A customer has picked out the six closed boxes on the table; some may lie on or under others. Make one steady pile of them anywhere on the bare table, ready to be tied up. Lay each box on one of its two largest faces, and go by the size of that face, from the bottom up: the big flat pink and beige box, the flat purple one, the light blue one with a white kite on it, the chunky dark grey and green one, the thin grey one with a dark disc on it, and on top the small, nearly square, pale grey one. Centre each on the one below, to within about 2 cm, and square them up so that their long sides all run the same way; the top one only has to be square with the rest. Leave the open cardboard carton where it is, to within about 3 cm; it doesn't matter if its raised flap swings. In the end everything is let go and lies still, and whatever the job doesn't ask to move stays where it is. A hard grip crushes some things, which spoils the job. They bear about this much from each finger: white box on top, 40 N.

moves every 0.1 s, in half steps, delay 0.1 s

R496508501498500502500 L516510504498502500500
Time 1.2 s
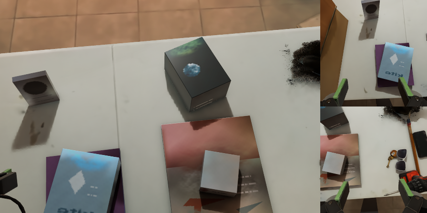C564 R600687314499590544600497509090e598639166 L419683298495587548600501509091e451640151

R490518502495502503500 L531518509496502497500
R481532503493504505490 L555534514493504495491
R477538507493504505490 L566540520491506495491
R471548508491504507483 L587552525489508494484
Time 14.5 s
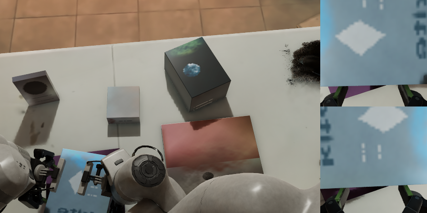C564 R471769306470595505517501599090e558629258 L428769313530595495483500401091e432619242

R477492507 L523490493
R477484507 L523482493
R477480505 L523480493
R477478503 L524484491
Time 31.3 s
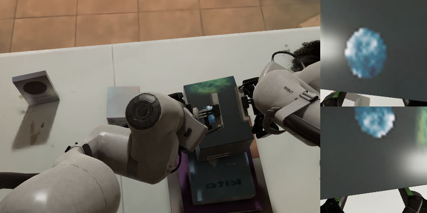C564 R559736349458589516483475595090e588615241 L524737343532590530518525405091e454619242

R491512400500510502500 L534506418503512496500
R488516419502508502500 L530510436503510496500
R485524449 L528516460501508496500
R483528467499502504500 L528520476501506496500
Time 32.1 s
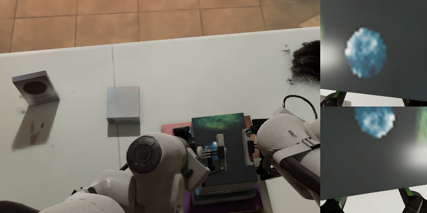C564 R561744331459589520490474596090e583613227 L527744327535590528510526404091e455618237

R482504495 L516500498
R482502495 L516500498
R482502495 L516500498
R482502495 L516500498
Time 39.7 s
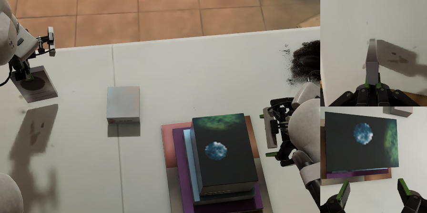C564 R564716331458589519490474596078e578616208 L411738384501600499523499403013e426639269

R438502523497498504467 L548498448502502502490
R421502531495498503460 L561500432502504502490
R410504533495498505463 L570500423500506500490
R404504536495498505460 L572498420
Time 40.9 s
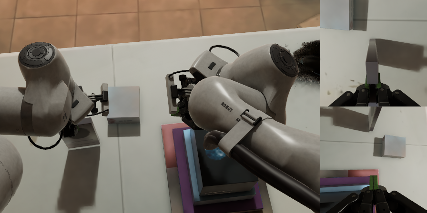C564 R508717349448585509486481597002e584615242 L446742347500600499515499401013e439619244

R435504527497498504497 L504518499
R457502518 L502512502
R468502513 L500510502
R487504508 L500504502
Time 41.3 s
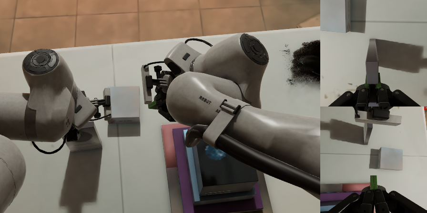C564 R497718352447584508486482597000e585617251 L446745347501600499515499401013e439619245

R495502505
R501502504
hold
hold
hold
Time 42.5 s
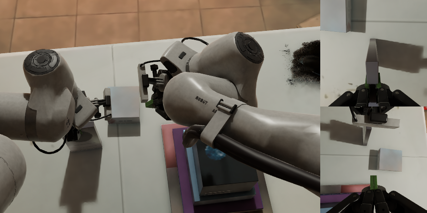C564 R497718353447584508486482597000e585618253 L446745347500600500515500401013e439620245

L500502498500502500540
L500502498500500500540
L498496498500500500531
L498494498500500500521
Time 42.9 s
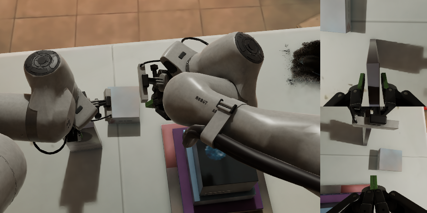C564 R497718353447584508486482597000e585618253 L446746347500600500515500401044e439620245

L500498498500500500511
L500500498
hold
hold
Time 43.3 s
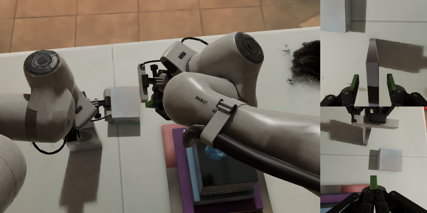C564 R497718353447584508486482597000e584618253 L446745347500600500515500401056e439620245

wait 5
R492504499
R484506498
R470512498 L496488499
R462514498 L494476499
R452518499 L482456497501502494500
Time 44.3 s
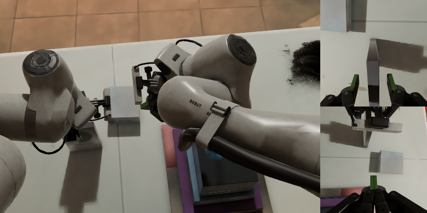C564 R491720352447584507486483597000e584619256 L446743347500600500515500401056e439619243

R446520498 L472444496504502488500
R444520498 L454450493512502473500
R444520498 L449462488518504462500
R446520498 L447480488521504457500
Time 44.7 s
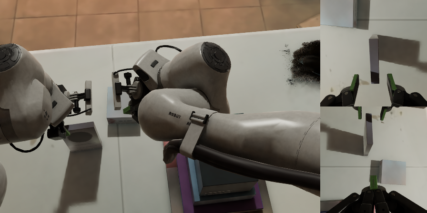C564 R480724351447584507486483597000e581623263 L437733346518598508514506401056e439616236

R444522498 L453484493520504459500
R454518499 L466486495517504464460
R462512500 L468488495515504470460
R475506502 L480490497509504479460
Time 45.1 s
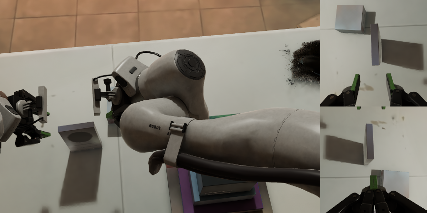C564 R470729350447585507486483597000e577626268 L428730344543588520514515402042e436615233

R480506501 L488494500506502485462
R492504501 L497498504503502492472
L500500502501502496483
L502500502500500500493
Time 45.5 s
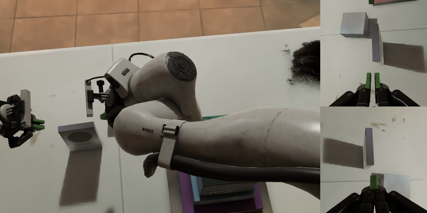C564 R467730350447585507486483597000e576628270 L426729344549584522514517403003e434616233

hold
hold
hold
hold
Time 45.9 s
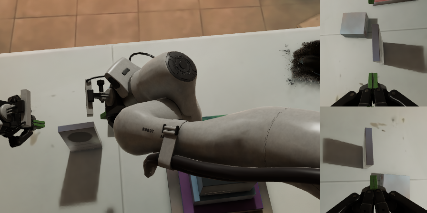C564 R467729350447584508486482597000e576628270 L426729344549584522514518403004e434616233

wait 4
R496520499 L500520500
R494542499 L502542500
R490574501 L506576503
R491590505 L508592503
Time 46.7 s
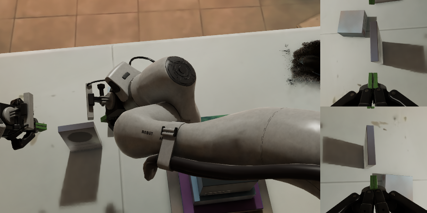C564 R466737349447584507486483598000e575631273 L427737344549585522514517402004e433617237

R490596502 L510596503
R488592502 L510592503
R486568502 L509568505
R487548504 L505548505
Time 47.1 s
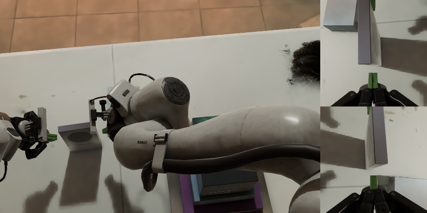C564 R465756349447584507486483598000e572639281 L429756344549585522514517402004e429621246

R493526505 L503524505
R495518503 L504516503
R486510502 L514508504
R474504500 L521504505
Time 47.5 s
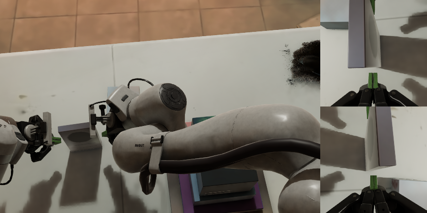C564 R463760349447584507486483597000e569642284 L430759344549585522514517403004e428623250

R470502500 L525502506
R474504500 L524502503
R480504499 L520500501
R478504497 L522500499
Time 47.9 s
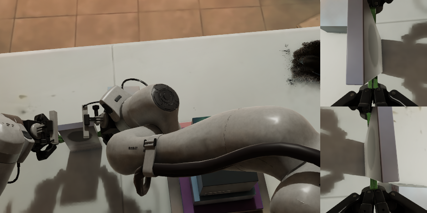C564 R460759349447585508486482597000e567643283 L433759346548585523515518403004e429623250

R479492495 L523488497
R481480493 L523478497
R481464493 L523462497
R483454493 L525454498497502495497
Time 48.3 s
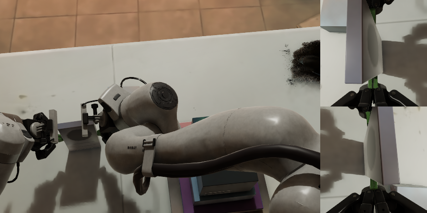C564 R460756350448585508486482597000e567642282 L433756346547585524515519403004e430622248

R481460491 L525462498497502495497
R481470491 L525472498
R481486491 L523488497
R481492491 L523496497
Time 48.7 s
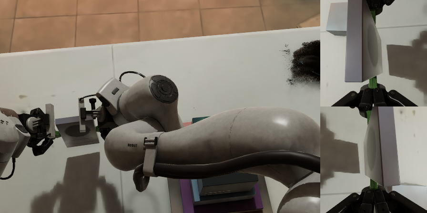C564 R460751350448585508486482597000e568639280 L433750346547585523515518403001e431620244

R481496491 L523500497
R481494493 L522498499
R481494493 L522498499
R481494493 L522498499
R481494493 L522498499
R481494493 L522498499
R481478493 L522482499
R481460493 L522464499
R481432491 L522436499
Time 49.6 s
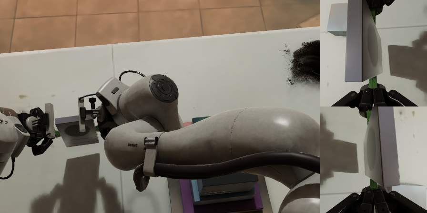C564 R460747350448585508486482597000e569636278 L433747346547585523515518403001e433619241

R481418491 L523422497
R485400490495498503500 L525404496
R488388488495498503500 L529392496497502495500
R506386485492498501500 L546390493491504495500
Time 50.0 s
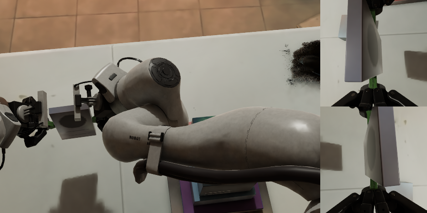C564 R461728350448585507486483598000e573629270 L434727346547585523516518403001e437615232

R519392481488500500500 L561396487486504496500
R548414477480498501500 L587418483479502495500
R567428473474498500500 L606432479475502494500
R584456468470500500500 L623460478469504493500
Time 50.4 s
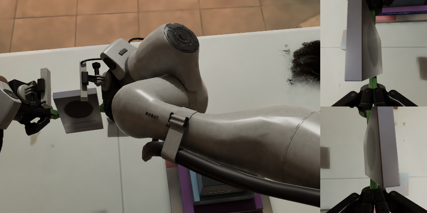C564 R474710346450586496486497599000e579622260 L447709342549586511515504401001e441614225

R584470466470500500500 L623476476469502493500
R588488466467500501500 L627492474467502493500
R590490469467500501500 L629496477469502493500
R590492469470500500500 L629498478469502493500
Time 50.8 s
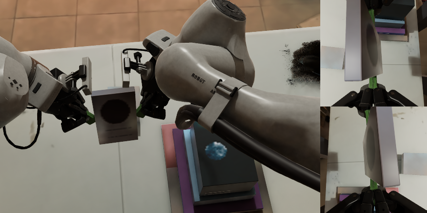C564 R497707340452584476487520597000e585618255 L470706336552585490514481403001e443614228

R588492466470500500500 L627498478469502493500
R586492466468500499500 L627496478467502493500
R587492470467500501500 L629494478467500491500
R589492473468500499500 L629494478469500491500
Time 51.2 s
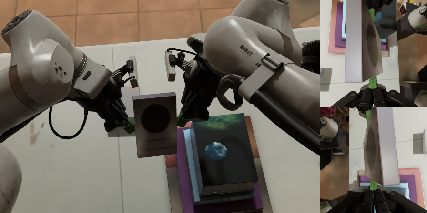C564 R520707334454578457489543590000e589618255 L494706330554578470512457410001e443617237

R587492472468500499500 L627496478471500492500
R589496475468500499500 L628498480469500493500
R589500475470500500500 L628500480469500493500
R574508479474500498500 L613508484473500494500
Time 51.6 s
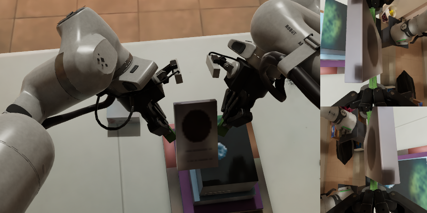C564 R544707328456567441491562578000e594619259 L517707325556568453510437423001e445621248

R557512482476500498500 L597512488477500493500
R532520487482500499500 L572520492485498494500
R522526491486500500500 L561524497489498494500
R503528494494500501500 L542526500494498497500
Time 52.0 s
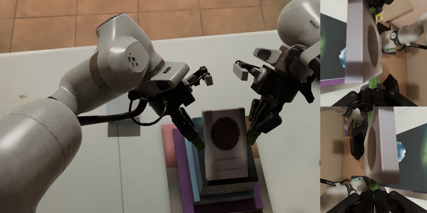C564 R557712325457560432493572569000e598622263 L530712322557560444508428431001e447627257

R492528497 L532526503
R485528508 L518524513
R486524514 L514522516
R483524518 L513522520
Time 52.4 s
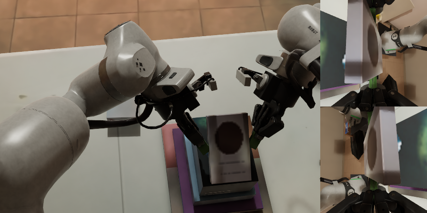C564 R558718325457559432493573568000e599624267 L531718323557559443508427432001e448630261

R484524516 L513524518
R486524512 L514524516
R486524510 L514524514
R485522508 L515520510
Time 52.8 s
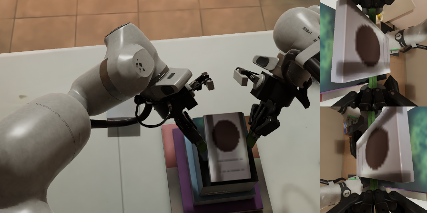C564 R558723328457559432493573568000e600626270 L531723325557559443508427432001e447632264

R485518506 L515518508
R485512504 L515512506
R487510504 L515510506
R486506502 L516506504
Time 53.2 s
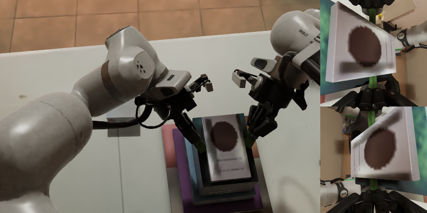C564 R558726329457559432493573568000e600627272 L531726326557559443508427432001e448634266

R486502502 L516502504
R486498502 L516498504
R486498502 L516498504
R486498502 L516498502
R486498500 L516498502
R486498500 L516498502
R486498500 L516498502
R502498502 L498498500
R518498505 L482500499
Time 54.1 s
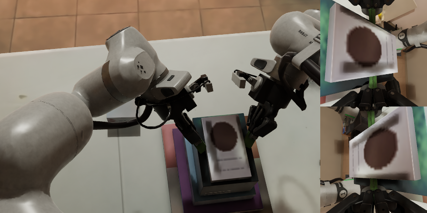C564 R558727329457559432492573568000e601627272 L531726326557559443508427432001e447633266

R518480505498500502514 L480480499500498498514
R511464506 L484462502
R492444515504500499500 L476440511506500499500
R478432523510500498494 L463434521510500498493
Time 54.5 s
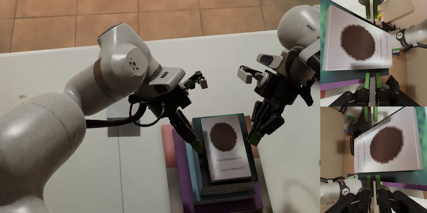C564 R559720331456559433492572569014e600626271 L527719327558560445508428431015e446631263

R451438541521500495500 L427444542519502497500
R429454558525500494500 L408458559525502496500
R411482568529500492515 L398480572529500494515
R413494570529500494515 L399490570531502494515
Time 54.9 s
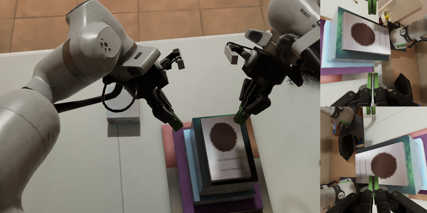C564 R545709341458572445494558581007e596624268 L509709339560567456506441419010e442627258

R415502572531500493520 L401502570533502495519
R412502574531498493511 L402502573533500495509
R410504574533498493515 L400504574531500494515
R412504574531500493509 L400502572531502496508
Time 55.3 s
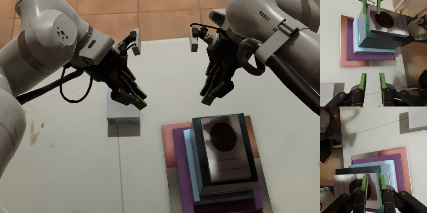C564 R526709357462585464496537593028e590626270 L488709355563573474504463407030e436627258

R414508574531502493515 L402506575531502494514
R410508576531500493508 L402510575533500495507
R413532572531500493514 L405530571531500494512
R419550569529500494507 L413548568529500494507
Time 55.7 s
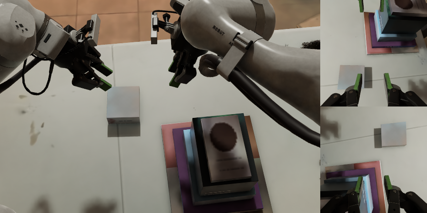C564 R507711372466593486497514599044e583630275 L466712370565576491503486401046e430631261

R439584556523500495509 L435582555523500495509
R455602544517502496500 L447602543517500496500
R476618527508502497500 L474616524510502498500
R488624514507500497500 L488620514506500499500
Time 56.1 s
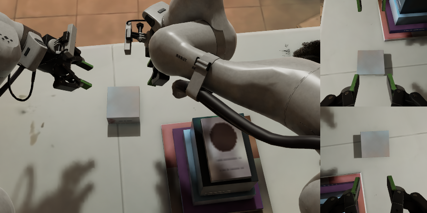C564 R496732380468595498498502600054e578637282 L455732379567574500502499400055e425638268

R499606506 L497606506
R499586504 L499586504
R500558502 L500554502
R501544504 L500542502
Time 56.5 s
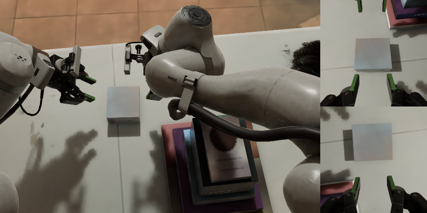C564 R496751380469595499497500600054e576644287 L454752379567575501503499400055e423644273

R501522504 L500518502
R500506502 L500506502
hold
hold
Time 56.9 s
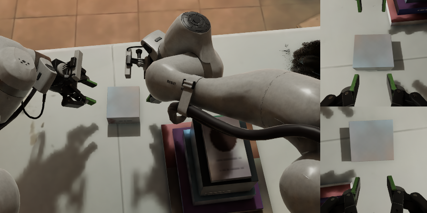C564 R496753381469595499497500600054e575645288 L454754380567575502503500400055e422646275

R502502500
R502504502
R502502502
hold
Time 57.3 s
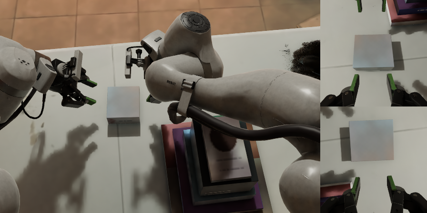C564 R496754381469595499497500600054e575645288 L454754380567574502503500400055e422646275

hold
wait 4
R496520499 L504520501
R492542499 L506540501
R486570500 L510570503
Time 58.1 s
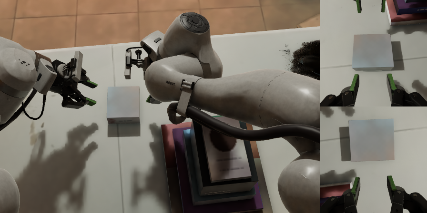C564 R495758380469595499497500600054e574648290 L455758379567574501503499400055e422648276

R484582502 L514584504
R488566502 L514568504
R490544502 L509546505
R496520501 L503518505
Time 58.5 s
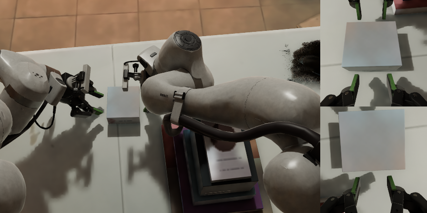C564 R493772380469595499497500600054e572655294 L457772379567574502503500400055e421655280

R496514501 L502514502
R488508502 L514508502
R477500503 L524502503
R472498500 L528500504
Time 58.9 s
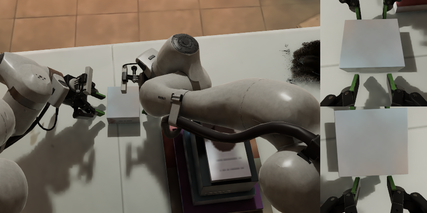C564 R490774380469595499497500600054e570657294 L460774380567574501502500400055e422656281

R476500500 L522502501
R478498501 L520498499
R478498501 L522498499
R478486499 L522486499
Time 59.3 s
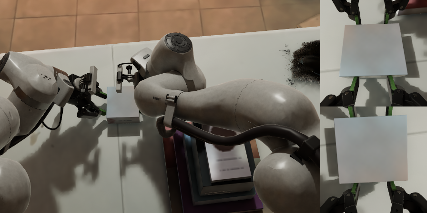C564 R489774381471596499497500600054e569657294 L461774380566575502503500400055e423655281

R478476497 L522476499
R479460495 L523460497
R481450493 L523452495
R479456493 L521460495
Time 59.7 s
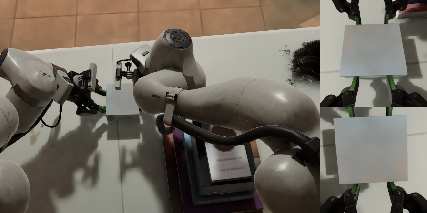C564 R489768381471596499497500600054e569656293 L461768381566575503503501400055e423653280

R479468493 L521470493
R479484495 L521486495
R479490495 L523492495
R479492495 L523496495
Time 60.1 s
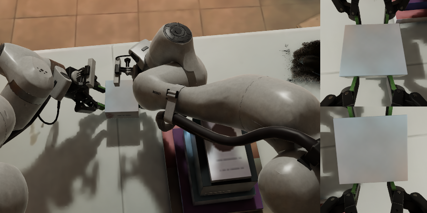C564 R489765381471596499497500600054e569653292 L461764380566575503503501400055e424650278

R479494495 L521496495
R479492495 L521496497
R479492495 L521494497
R479492495 L521494497
R479492495 L521494497
R479476495 L521478497
R479458495 L523460497
R481428495 L523432495
R481414493 L521418493
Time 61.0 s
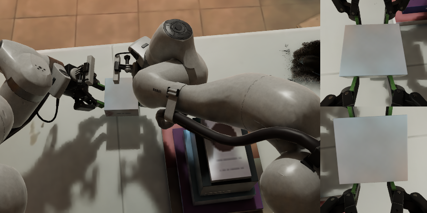C564 R489758381471596499497500600054e570650290 L461757381566575503503501400055e424647275

R481394489 L524398491
R484384487 L526386488
R501382478 L542384478
R513388470 L555390468
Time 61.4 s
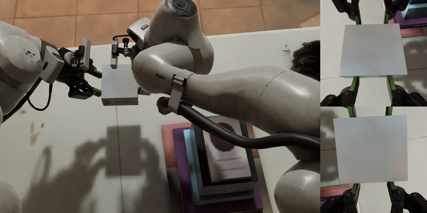C564 R491735380471596499497500600054e574640283 L463735379566575503503501400055e427637267

R535410453 L578412453
R547424442499498506500 L590424440498500498500
R563448432499496506500 L603450430498498498500
R567462429501496506500 L608462427
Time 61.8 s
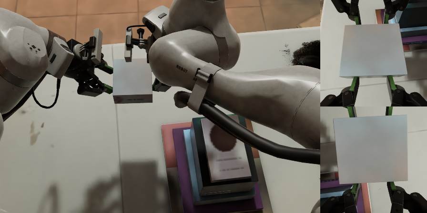C564 R504719370471596498496501600054e580627269 L477718369566575503504500400055e434626255

R570476425501496506500 L610478423498496498500
R568482425501496506500 L608484423
R568484425501496504500 L608484425500496498500
R570484425 L610484425
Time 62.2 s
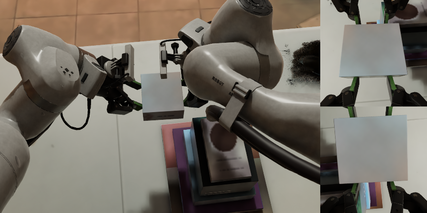C564 R524715355471596497493501600054e586617250 L496715354566575504506500400055e442619242

R570482425501496504500 L610482425500496498500
R568484425501496506500 L610482425
R568488425499496506500 L608486425500496498500
R570494425 L610492425
